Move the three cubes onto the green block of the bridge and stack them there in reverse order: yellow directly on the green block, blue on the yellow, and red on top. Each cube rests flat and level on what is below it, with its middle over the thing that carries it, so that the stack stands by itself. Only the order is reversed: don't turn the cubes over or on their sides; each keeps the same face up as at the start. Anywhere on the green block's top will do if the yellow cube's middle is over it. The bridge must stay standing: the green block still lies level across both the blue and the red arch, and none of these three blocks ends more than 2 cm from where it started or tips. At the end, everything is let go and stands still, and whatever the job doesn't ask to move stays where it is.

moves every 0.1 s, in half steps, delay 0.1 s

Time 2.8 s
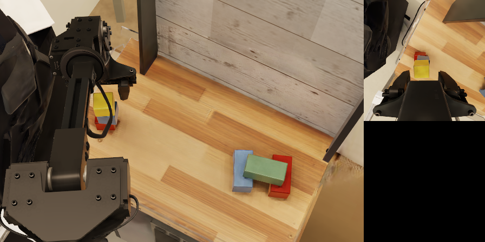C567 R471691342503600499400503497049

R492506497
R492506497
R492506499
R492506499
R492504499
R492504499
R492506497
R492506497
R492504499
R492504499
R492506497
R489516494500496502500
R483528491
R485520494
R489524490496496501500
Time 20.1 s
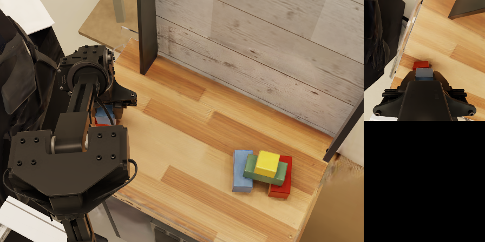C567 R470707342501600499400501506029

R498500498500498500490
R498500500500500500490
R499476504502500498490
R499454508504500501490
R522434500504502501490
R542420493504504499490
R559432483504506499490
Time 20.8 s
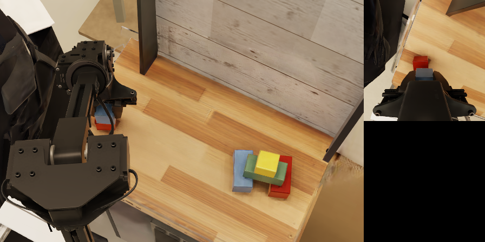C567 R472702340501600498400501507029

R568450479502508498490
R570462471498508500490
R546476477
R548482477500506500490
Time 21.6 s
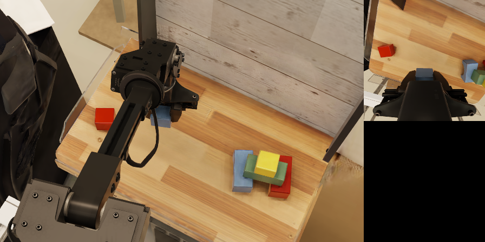C567 R494689333502600499401502514029

R560484477500504500490
R573482473502508498490
R552484480502508498490
R550490480500506500490
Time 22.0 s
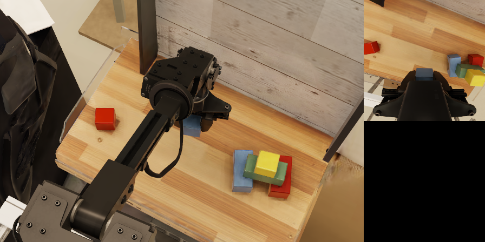C567 R505688329502600499402502518029

R561496475496504501490
R574498469496508501490
R548496479498508502490
R544500479498506502490
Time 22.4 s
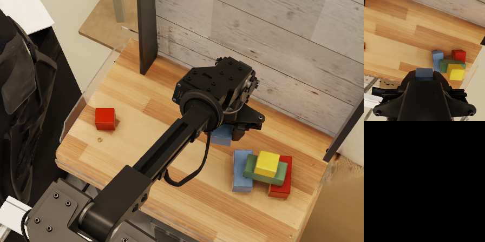C567 R515686324502600500402502521029

R548498479498504500490
R552498478500506500490
R537498482
R529500486
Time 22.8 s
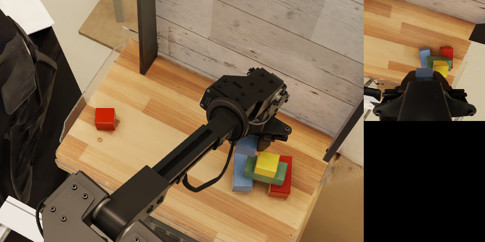C567 R524687321502600499403502523029

R526502492
R526502492500502500490
R521502493
R519500493
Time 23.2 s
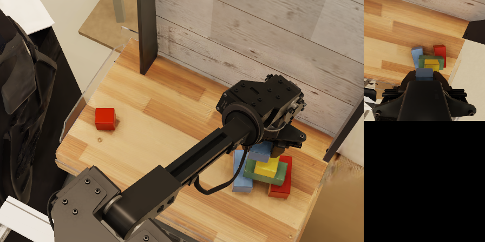C567 R528687319502600499403502524029

R515498496
R515500496
R513504496
R513506494
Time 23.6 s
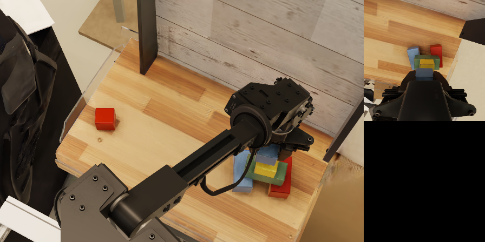C567 R530688318501600499403502524029

R511502498
R506500499
R504498501
R504498501
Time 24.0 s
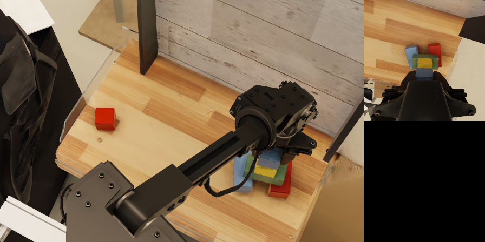C567 R531689318501600498403501524029

R504498501
R504498501
R504496501
R504498501
R504498501
R504496501
R504498501
R504498501
R504498501
R502504500500502500490
R498510500
R496514499
R498508500
R496512499
R496514499498502502490
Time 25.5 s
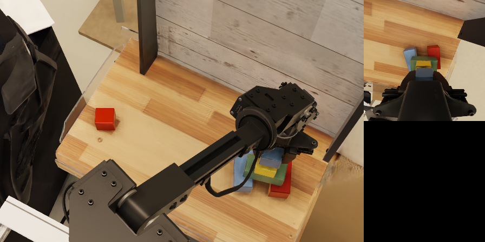C567 R532690318502600499403502525029

R496514499
R496512499
R496506499
R496504497
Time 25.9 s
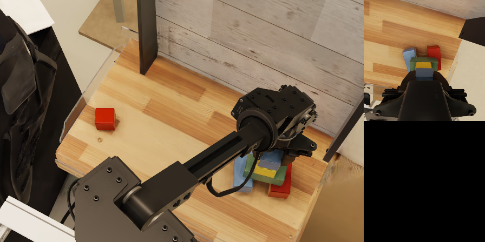C567 R532692318501600499403502525029

hold
hold
hold
hold
R498500500500500500521
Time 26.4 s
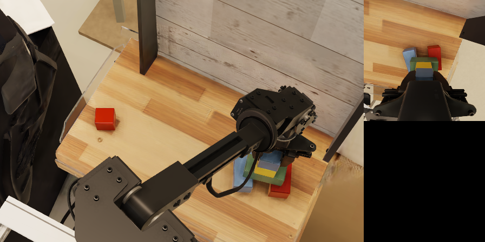C567 R532692318501600498403502526029

R500500500500500500521
R500500500500500500514
hold
hold
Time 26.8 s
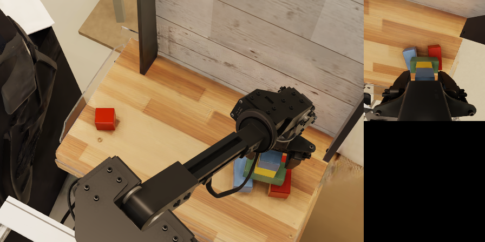C567 R531693318501600498403501526048

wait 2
R502478502
R504456503503500496500
R489444506502498498500
R478438513502494498500
R454460521502492498500
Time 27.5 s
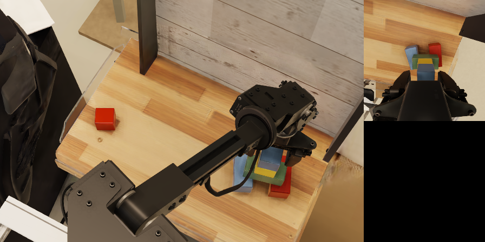C567 R530688318500600498403501526048

R433484526502490498500
R438494522500490498500
R438506518500490500500
R434512520500490500500
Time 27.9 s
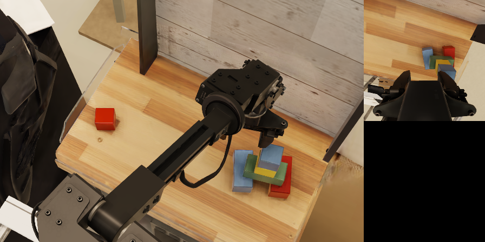C567 R520684323501600498402501522048

R429516523500488500500
R427520525500486500500
R429526523500488500500
R429528523498488502500
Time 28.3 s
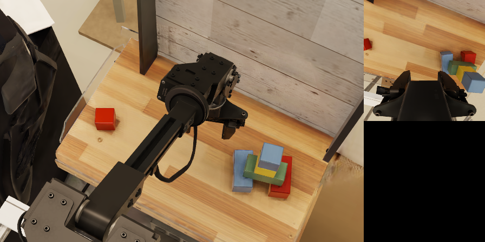C567 R507688327501600498401501516048

R453520513498492502500
R451518514500492500500
R440526519498492500500
R430530521498488502500
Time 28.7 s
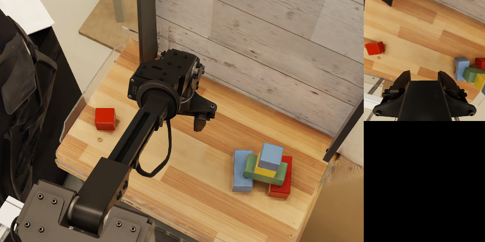C567 R497691331502600500401502513048

R427530523498486502500
R429528525500488500500
R431526525500488500500
R437526524500488500500
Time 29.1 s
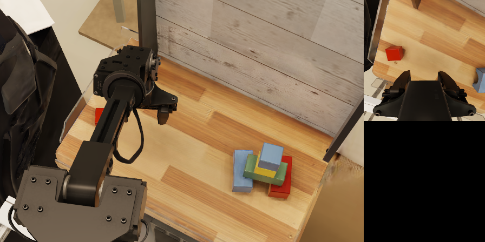C567 R484697335502600499400502506048

R446524522500492500500
R454522519502492500500
R470514513502494500500
R476512510
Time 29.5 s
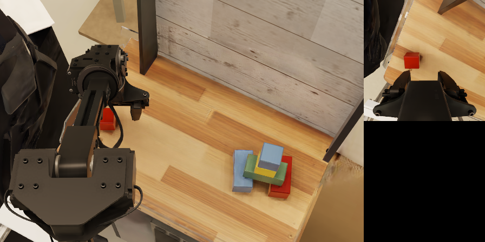C567 R475702339501600499400501501048

R478512511
R480510511500496500500
R482510509
R484508510
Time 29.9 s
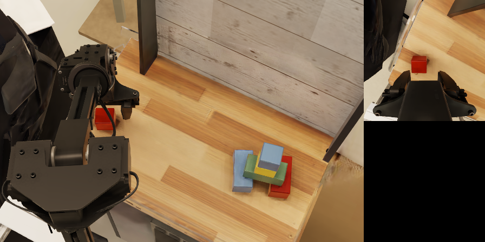C567 R471704340501600499400501500048

R489504506
R489506506
R491510509
R491510507
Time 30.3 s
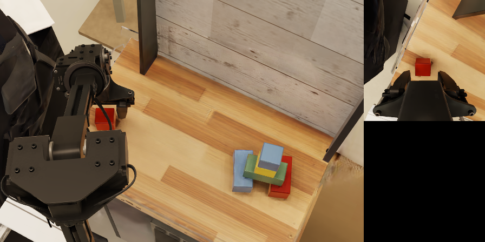C567 R470706341501600499400501500048

R493506505
R495500503
R497498504
R497498504
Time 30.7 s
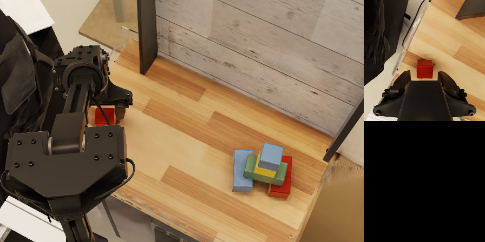C567 R469707341502600499400501500048

R497498506
R497498504
R497498504
R497498504
R497498506
R497498506
R497498504
R497498504
R497498504
R499510504
R499520504500498500500
R500524498
R501522496
R501518494498498500500
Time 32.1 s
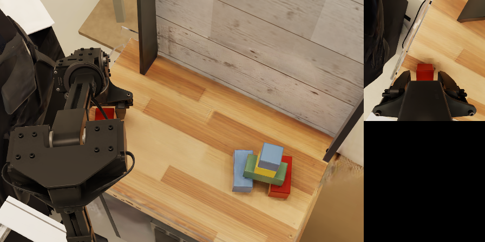C567 R469710342501600500400501500048

R501514494
R501514494
R501516496
R499514496
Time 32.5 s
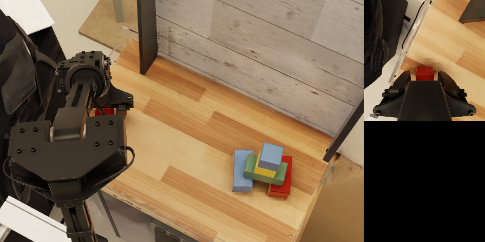C567 R469712342502600500400502500048

R499514494
R501512496
R501508496
R499504496
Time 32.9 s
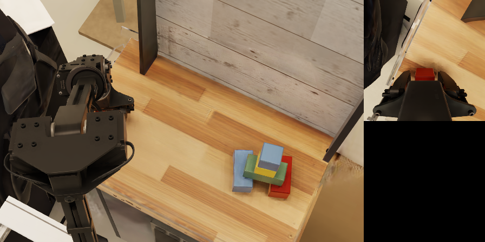C567 R469714342502600500400502500048

R499502496
R501502496
R501502496
R500502498498498502471
R498502498498498502471
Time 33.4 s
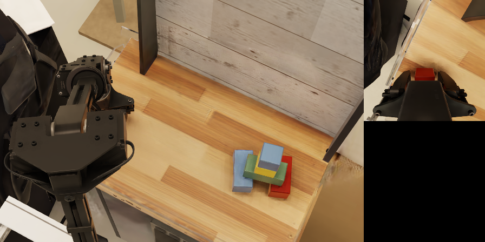C567 R469715342502600500400502500042

R501502496498500500482
R501502496498500500490
R500502498498498500490
R500502498498498500490
R498478502502502502490
R499456508504504501490
R512430504502506500490
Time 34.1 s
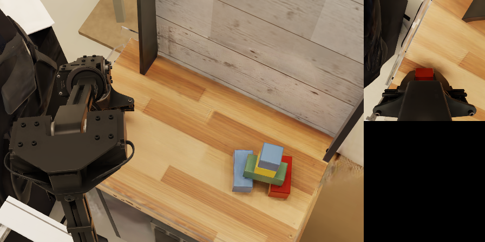C567 R469714342502600499400502499030

R523410498502510502490
R542400493504510501490
R563400484504512501490
R570422479504512501490
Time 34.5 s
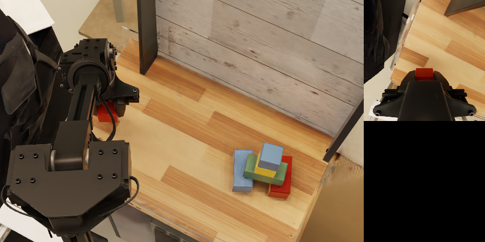C567 R473699339501600497400501504030

R569442477504510501490
R565454472500510502490
R567460472500510502490
R571462477502510500490
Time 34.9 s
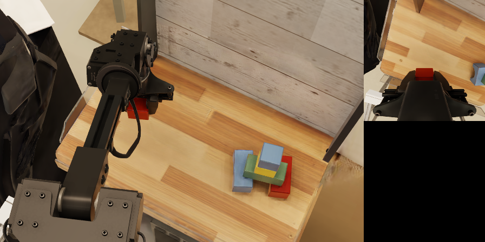C567 R486689335501600499401501510030

R571462477502510498490
R547474485502508500490
R547476483502506500490
R560476477500506500490
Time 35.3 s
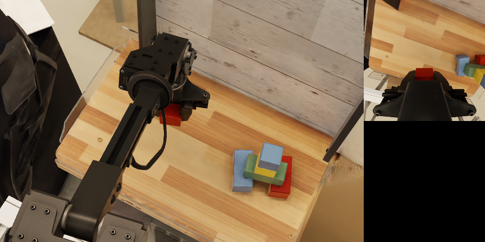C567 R497684331501600499401501515030

R573474473502510500490
R548480481502508500490
R548488479500508500490
R561492475498506502490
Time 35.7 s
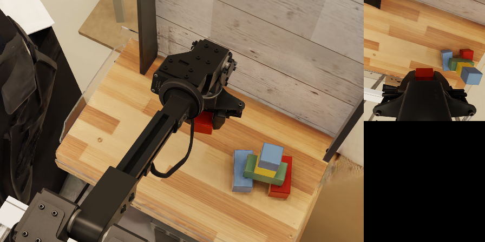C567 R508682327501600499402501519030

R571492471498508502490
R571494471498510502490
R561498475498510502490
R550500478498508502490
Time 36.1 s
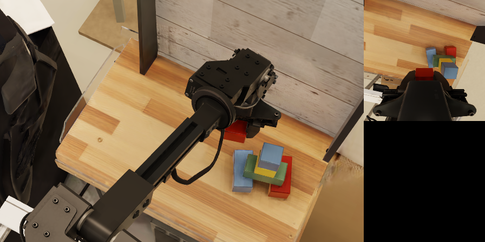C567 R520680323502600500403502524030

R533498483
R527498486
R524500490500502502490
R524502490
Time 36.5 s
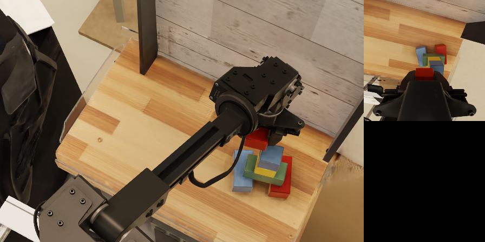C567 R526680321502600499404502526030

R520500489
R517500493
R513498494
R513502494
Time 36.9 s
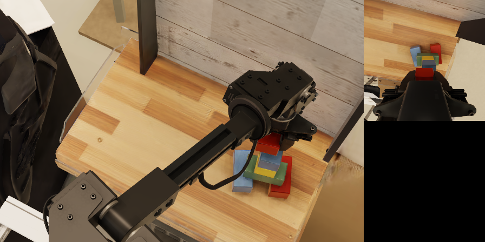C567 R530680319502600499404502527030

R513504494500500500490
R513506494
R509504495
R505500497
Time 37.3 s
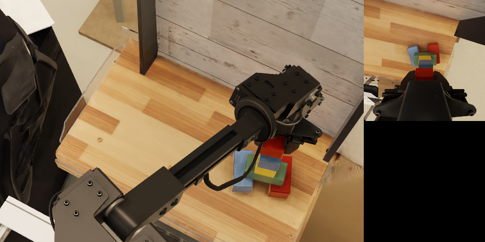C567 R531681319501600499404501527030

R503498496
R505498497
R502498498
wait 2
R504498499
R504498499
R503500496
R501506496
R501512494
R501514494500498502490
